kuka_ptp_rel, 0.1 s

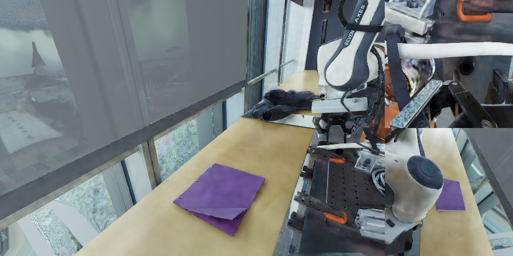R joints 8 14 -36 -156 2 160 58, 293 -202 152, -19 -4 -98, 98 4 -19, 45. Camera 316 579 517, 59 -70 -40, -79 -61 -9

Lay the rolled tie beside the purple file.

PTP_REL {A1 -0.71, A2 0.73, A3 0.86, A4 0.10, A5 0.76, A6 0.61, A7 -0.53}
GRIP(45.8)
